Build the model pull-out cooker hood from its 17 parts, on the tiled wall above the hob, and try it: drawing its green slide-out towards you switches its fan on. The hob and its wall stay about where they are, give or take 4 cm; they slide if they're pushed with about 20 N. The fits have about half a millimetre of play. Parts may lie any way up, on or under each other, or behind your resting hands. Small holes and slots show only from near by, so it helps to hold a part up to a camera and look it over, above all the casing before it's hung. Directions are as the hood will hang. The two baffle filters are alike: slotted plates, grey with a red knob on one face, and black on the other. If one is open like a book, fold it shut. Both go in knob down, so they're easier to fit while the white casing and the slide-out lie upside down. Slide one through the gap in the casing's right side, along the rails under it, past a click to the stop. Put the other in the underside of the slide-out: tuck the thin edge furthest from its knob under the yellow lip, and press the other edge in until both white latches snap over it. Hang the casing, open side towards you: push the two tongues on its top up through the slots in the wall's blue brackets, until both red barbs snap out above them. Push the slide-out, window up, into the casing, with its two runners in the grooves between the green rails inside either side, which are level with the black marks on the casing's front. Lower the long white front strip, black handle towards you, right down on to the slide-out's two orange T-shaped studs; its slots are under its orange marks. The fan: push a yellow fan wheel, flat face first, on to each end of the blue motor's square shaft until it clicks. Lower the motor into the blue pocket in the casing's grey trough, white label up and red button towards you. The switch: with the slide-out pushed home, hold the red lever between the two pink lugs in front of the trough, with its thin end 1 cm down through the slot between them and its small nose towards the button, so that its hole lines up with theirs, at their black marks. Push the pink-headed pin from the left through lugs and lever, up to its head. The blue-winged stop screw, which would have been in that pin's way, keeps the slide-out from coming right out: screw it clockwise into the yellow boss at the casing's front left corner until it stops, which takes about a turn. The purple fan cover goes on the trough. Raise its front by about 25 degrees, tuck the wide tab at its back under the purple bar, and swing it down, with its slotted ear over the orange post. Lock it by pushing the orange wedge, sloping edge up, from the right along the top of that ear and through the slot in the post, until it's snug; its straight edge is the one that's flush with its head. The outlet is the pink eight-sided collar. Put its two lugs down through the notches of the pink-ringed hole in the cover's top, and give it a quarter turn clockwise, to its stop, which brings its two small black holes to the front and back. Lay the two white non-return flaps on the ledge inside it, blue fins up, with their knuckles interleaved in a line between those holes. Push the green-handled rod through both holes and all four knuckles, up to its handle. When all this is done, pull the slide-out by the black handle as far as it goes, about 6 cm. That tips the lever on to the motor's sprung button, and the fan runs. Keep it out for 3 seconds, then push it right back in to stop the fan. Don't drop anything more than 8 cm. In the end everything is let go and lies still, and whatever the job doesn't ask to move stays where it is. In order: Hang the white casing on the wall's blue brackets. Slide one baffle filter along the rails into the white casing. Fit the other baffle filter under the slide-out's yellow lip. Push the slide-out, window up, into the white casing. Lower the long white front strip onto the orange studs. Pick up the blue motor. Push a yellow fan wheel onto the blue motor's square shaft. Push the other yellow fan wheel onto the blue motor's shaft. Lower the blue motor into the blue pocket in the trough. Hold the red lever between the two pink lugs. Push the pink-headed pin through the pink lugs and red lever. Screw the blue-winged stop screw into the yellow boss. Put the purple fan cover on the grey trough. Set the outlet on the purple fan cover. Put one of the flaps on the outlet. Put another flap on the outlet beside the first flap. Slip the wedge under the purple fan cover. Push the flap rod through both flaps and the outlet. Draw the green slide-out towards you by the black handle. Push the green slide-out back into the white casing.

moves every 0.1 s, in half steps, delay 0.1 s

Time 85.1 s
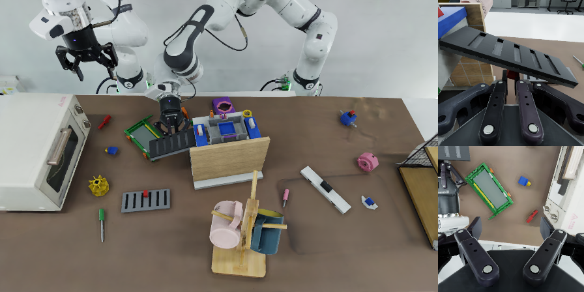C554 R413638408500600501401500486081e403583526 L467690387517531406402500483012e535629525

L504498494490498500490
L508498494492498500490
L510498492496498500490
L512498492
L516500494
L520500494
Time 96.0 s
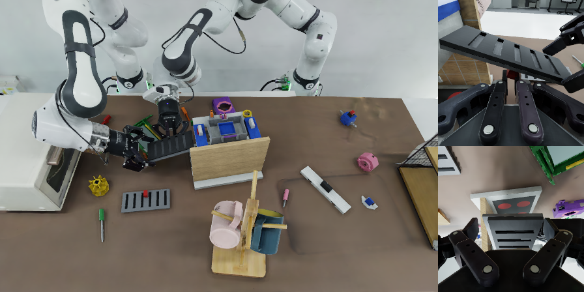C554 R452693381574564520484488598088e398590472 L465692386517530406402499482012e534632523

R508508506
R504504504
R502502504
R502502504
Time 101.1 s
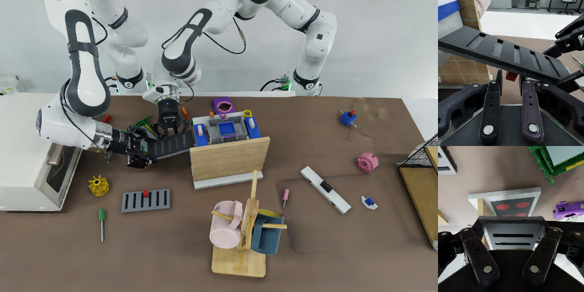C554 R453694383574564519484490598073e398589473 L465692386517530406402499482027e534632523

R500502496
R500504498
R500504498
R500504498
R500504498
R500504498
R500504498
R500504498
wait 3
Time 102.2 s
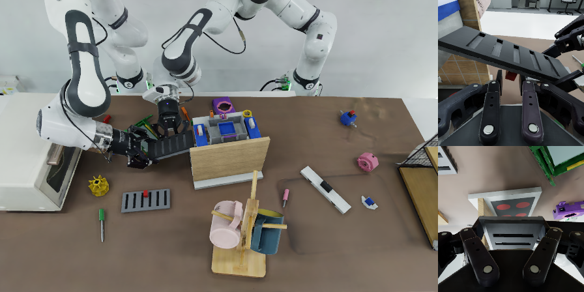C554 R453694383574564519484490598073e399589473 L465692386517530406402499482027e534632523

hold
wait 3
L495500528
L491500554
L506496576476498495500
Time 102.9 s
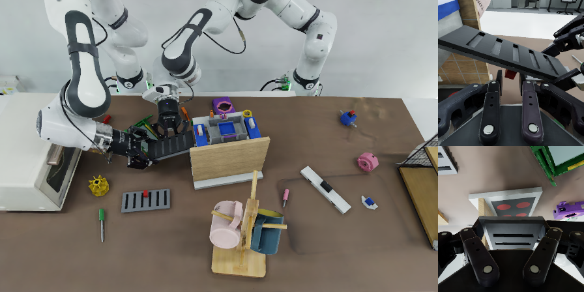C554 R453694382574564519484490598073e398589473 L464693387516530406402499482027e534633525

L528492589454496491500
R492498498492496516490 L564488581444496491500
R484498494481494532490 L590480568440498491500
R478496495475490543490 L609474545454502493500
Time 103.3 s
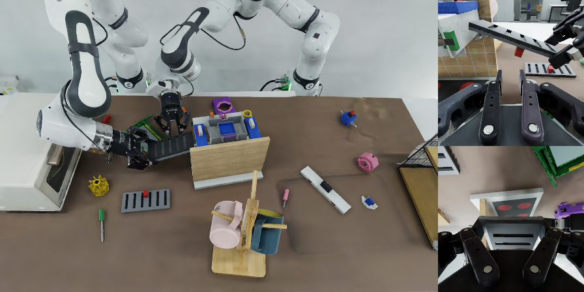C554 R453694381573566518484491598073e399589473 L467694399520517403402501480027e535638536

R476488501473490549490 L621472527470502495500
R488484514481494540490 L612474515484502500500
R497488522489498528490 L598484508494504502500
R499496528496498520490 L568492504
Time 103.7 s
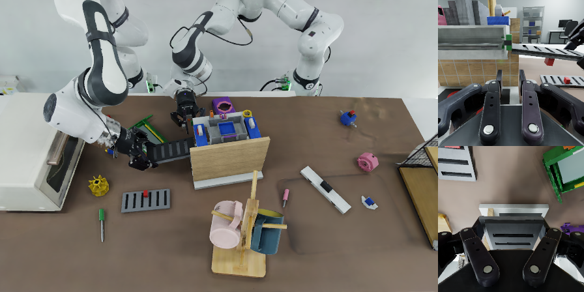C554 R452694378559580511481500598073e401587477 L482691404521500402402501479027e538646551

R495504526498500516490 L542500503
R495508524500500514490 L524506503
R495508524502500512490 L516510502
R495504524502500510490 L514510502
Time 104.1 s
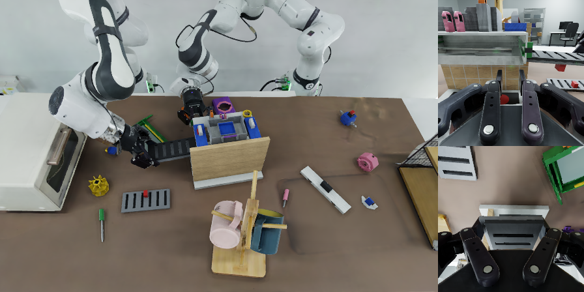C554 R453693379555583510481501598073e402586479 L487689404522500402402500478027e540645554

R495502524502498508490 L514510502
R495502524502498508490 L514508504
R495502524502498508490 L510506504
R497500522500500508490 L506504504
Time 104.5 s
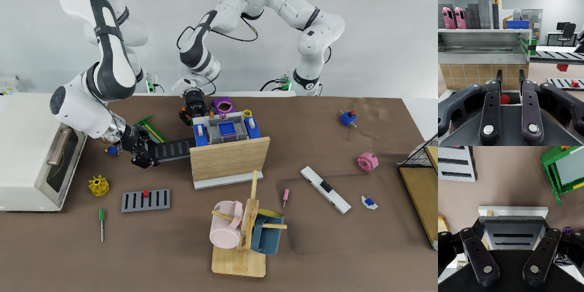C554 R453694379554584510480501598073e402586480 L488690404519499402402500481027e541645555

R498498516 L500500504
R496498510 L498500500
R492498500
R490500498
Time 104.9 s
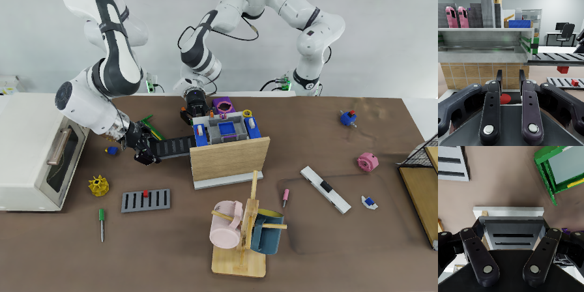C554 R453694382552585510480500598073e403585482 L489690405519499402402500481027e541645555

R492502496
R494502496
R494502496
R496502496 L502502498
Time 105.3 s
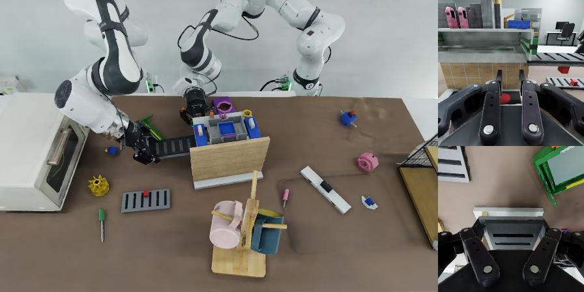C554 R453694382551585510481500598073e403585483 L488690405519500402402499481027e541644555

L502502496
L502502496
hold
hold
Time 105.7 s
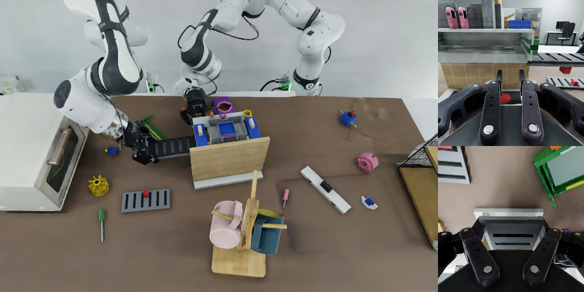C554 R452694382551585510481500598073e403585483 L489690405519500402402499481027e541644555

hold
hold
L496502502
L496502502
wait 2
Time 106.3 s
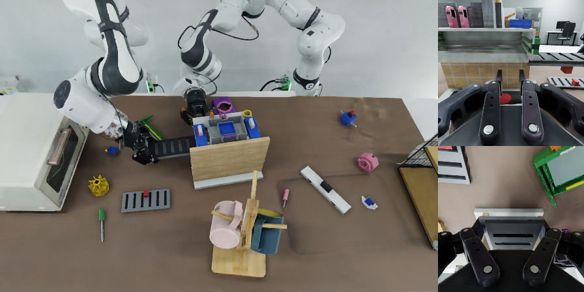C554 R452694382551585510481500598073e403585482 L489690404519500402402500481027e541644555

hold
hold
R502498498
R502498498
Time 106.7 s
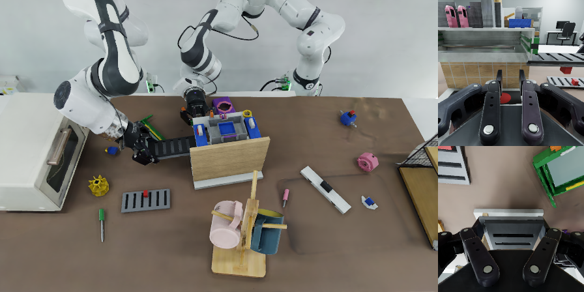C554 R452694382551585510481500598073e403585482 L489690405519500402402500481027e541644555

hold
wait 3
R504494500
R506490500498500500490
R506486500
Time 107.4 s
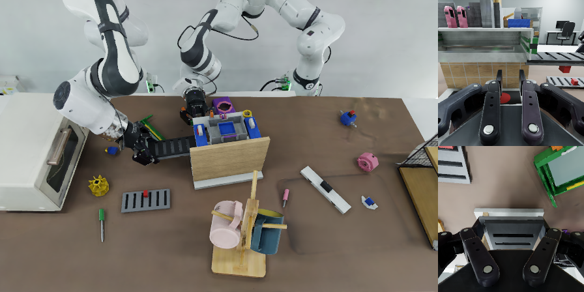C554 R452694381551585510480500598073e403585482 L488690405519500402402500481027e541644555

R504484502
R504482504
R502480506
R504482506
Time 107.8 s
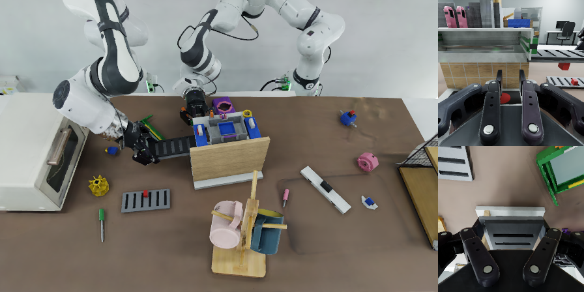C554 R453692381552585510480501598073e403585482 L488690404519500402402500481027e541644555

R504484508
R506488508
R508488508
R508488510502502502490
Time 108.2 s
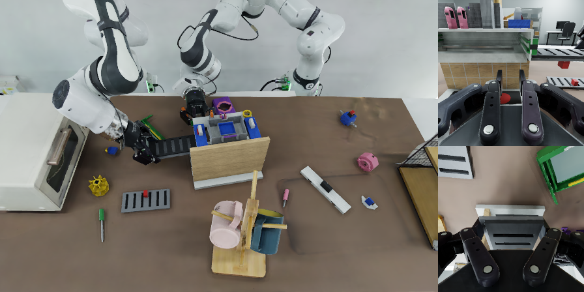C554 R453692381552585510479501598073e403585482 L488690404519500402402500481027e541644555

R508490510504502502490
R508490508506502504490
R506490508508502504490
R508490504504504502490
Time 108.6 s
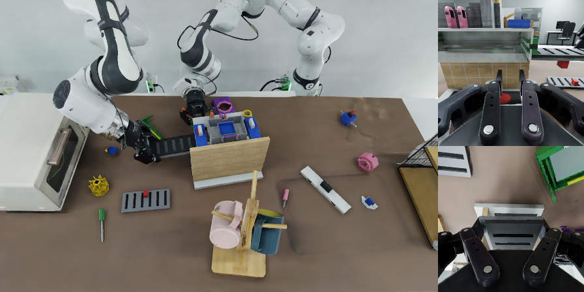C554 R454691381552585511479500598073e403585482 L488690404519500402402500481027e541644555

R508492502500504502490
R508494502496504500490
R510494502492504500490
R510494504490504500490
R510494504486504498490
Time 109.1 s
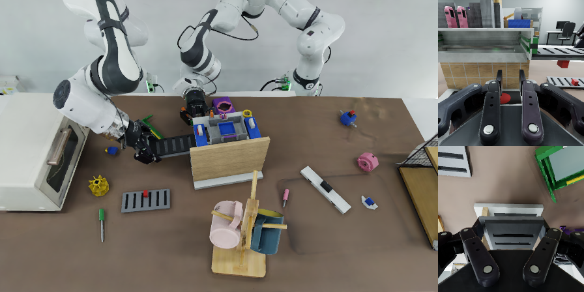C554 R454691381551585511478500598073e403586482 L488690404519500402402500481027e541644555

R508494508490504500490
R508494512494506500490
R508494512500506500490
R510496512504506500490
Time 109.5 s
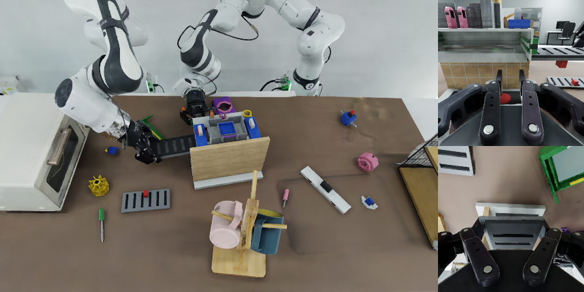C554 R455691381551585510478502597073e403585482 L488690404519500402402500481027e541644555

R512496512502506502490
R516496512502506502490
R518496512502506502490
R520496512502506502490
R518496512502506502490
R516496512500506502490
R516496512500506502490
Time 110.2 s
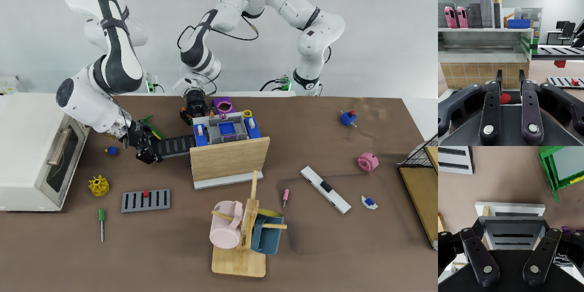C554 R455691381551585510478502597073e403585482 L488690404519500402402500481027e541644555

R516496512500506502490
R516496512500506502490
R516496512500506502490
R514496512
R510496510
R502496506
R494498502
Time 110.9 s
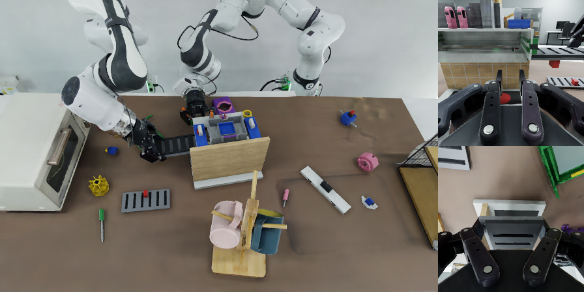C554 R458691382550586509480501598073e404585483 L488690404519500402402500481027e541644555

R492500502
R492500500
R494500500
R494500500
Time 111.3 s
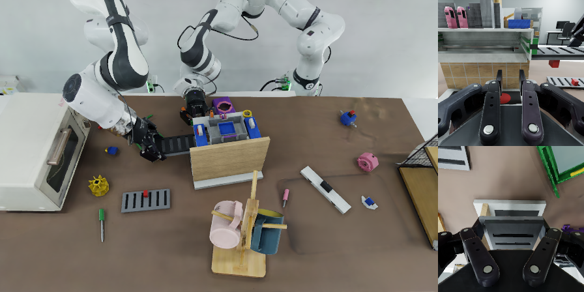C554 R458691383550586509481501598073e404585484 L488690404519500402402500481027e541644555

R494500500
R494500500
R494500498
hold
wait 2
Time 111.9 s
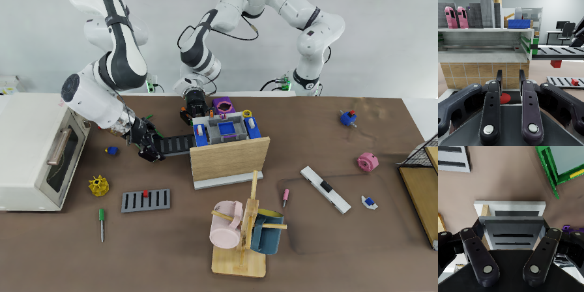C554 R457691383550586508481502598073e404585485 L488690404519500402402500481027e541644555

hold
R506500500
R510498500502498500490
R512498502
R516498502502498502490
R520498502
R524496505
R534496505502498504490
R542496507
R550496509
R558496511
R564496513
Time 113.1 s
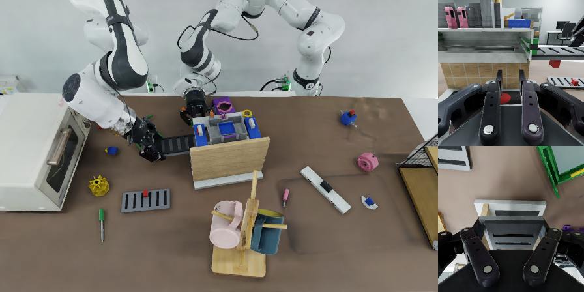C554 R458690383550586508481502598073e404585485 L488690404519500402402500481027e541644555

R568496514
R570498514
R572498514
R576498514
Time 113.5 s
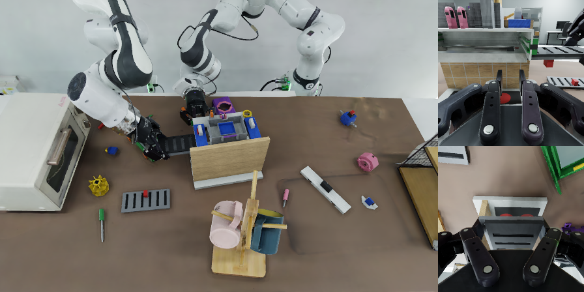C554 R461690383550586508481502598073e404585485 L488690404519500402402500481027e541644555

R578498516
R586498516
R592498518
R596498518
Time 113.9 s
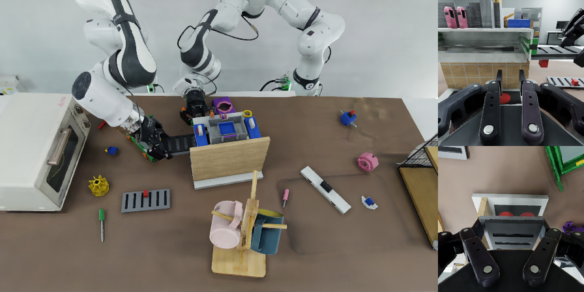C554 R464690384550586508480502598073e405585485 L488690404519500402402500481027e541644555

R596498518
R588500516
R578502514
R568504512
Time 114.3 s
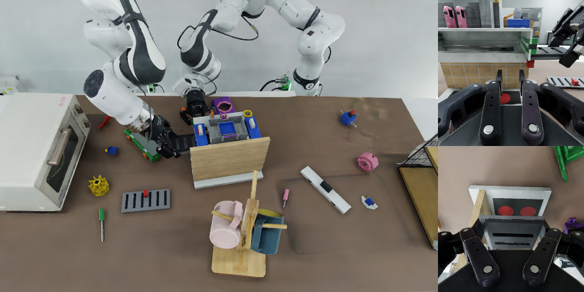C554 R470690385549587508480502598073e406585485 L488690404519500402402500481027e541644555

R564506509
R558506509
R552506507
R548504507
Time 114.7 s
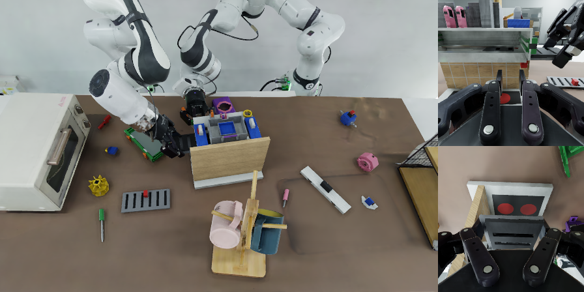C554 R473690386549587508480503598073e407585485 L488690404519500402402500481027e541644555

R546504505
R546504505
R540506505
R524506501
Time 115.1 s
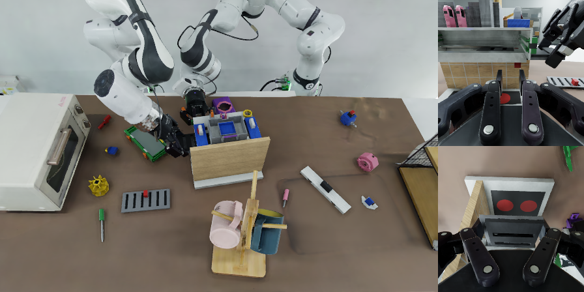C554 R476690387549587509480502598073e407585484 L488690404519500402402500481027e541644555

R508506498
R500504496
R498504496
R498504496
R498504496
R498504496
R496504496
R496504496
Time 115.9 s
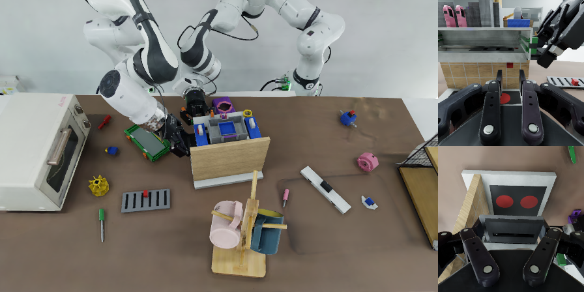C554 R479691387549587509480501598073e408585483 L488690404519500402402500481027e541644555

R496504496
R496504496
R496504496
R498502498
R500500500
R500500500500500500514
R500500500500500500509
